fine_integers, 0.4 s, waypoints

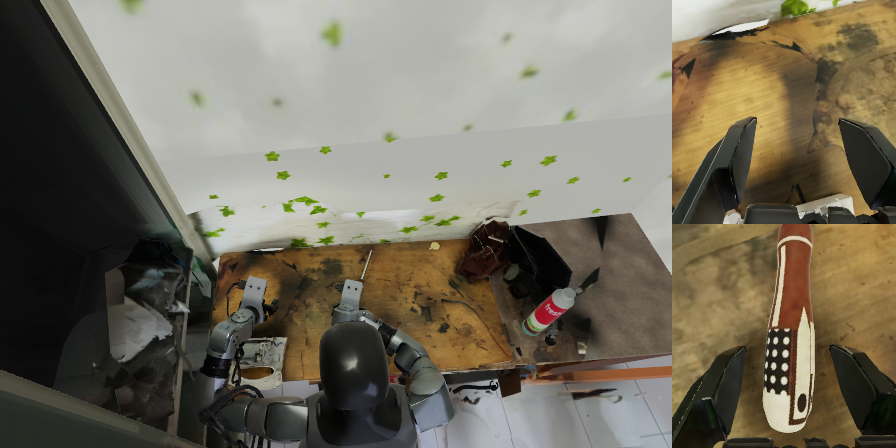R 322 -25 23, 50 -18 -85, -35 -94 0, 58. L 326 207 136, 69 -25 -68, -34 -94 0, 57. Camera -133 46 1145, 56 -4 -83, -9 -100 -1
32241,-2486,2329,28862,-5192,8285,5756,32559,20668,13574,27182,-4714,11861,5716

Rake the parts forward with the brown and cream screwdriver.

32144,-2515,1730,28776,-5090,8425,5686,32560,20668,13578,27179,-4713,11865,5712
